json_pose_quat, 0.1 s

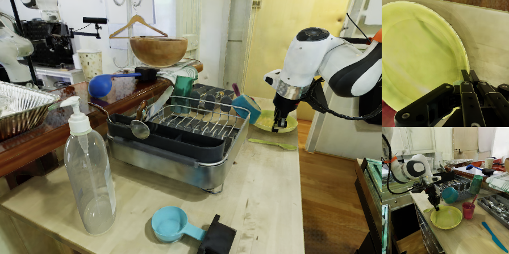R 395 -164 38, 10 -35 -93, -18 92 -36, 2. Camera 392 585 378, 37 -81 -45, -91 -42 2
{"arm": {"position": [0.395, -0.164, 0.038], "rotation": [0.032, -0.099, 0.978, -0.181], "gripper": 0.002}}

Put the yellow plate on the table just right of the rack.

{"arm": {"position": [0.393, -0.157, 0.032], "rotation": [0.021, -0.097, 0.977, -0.189], "gripper": 0.000}}
